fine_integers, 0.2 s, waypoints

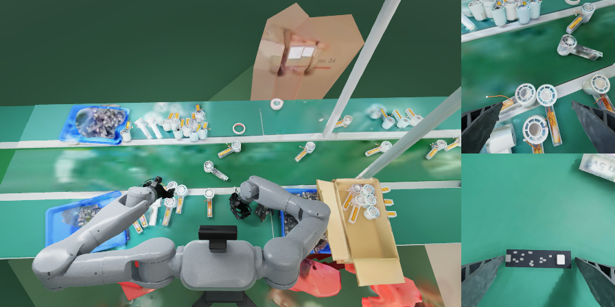R 298 -65 12, -20 31 -93, 83 55 0, 78. L 361 275 205, 56 -20 -80, -31 -95 2, 78. Camera -86 -31 1347, 49 0 -87, 0 -100 1
29815,-6464,1246,-13216,-24625,-2611,7774,36086,27533,20473,28441,-4468,9373,7840

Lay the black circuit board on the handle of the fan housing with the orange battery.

29834,-6432,1247,-13209,-24611,-2538,7840,36086,27533,20474,28441,-4468,9373,7840
